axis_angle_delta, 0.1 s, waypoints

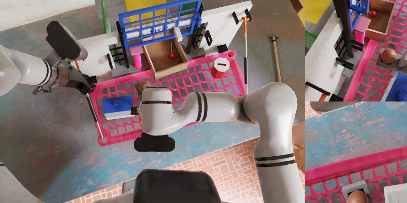R 308 62 247, 22 12 -97, -7 99 11, 34. L 365 225 347, 27 -23 -94, -74 -67 -5, 32. Camera 117 27 992, 29 1 -96, 3 -100 0

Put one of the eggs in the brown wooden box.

right position: 2.3 -3.0 -1.1; rotation: -0.29 -0.51 0.81 18.6; gripper: 3.4
left position: 0.0 0.0 0.0; rotation: 0.29 0.48 0.83 0.4; gripper: 3.2
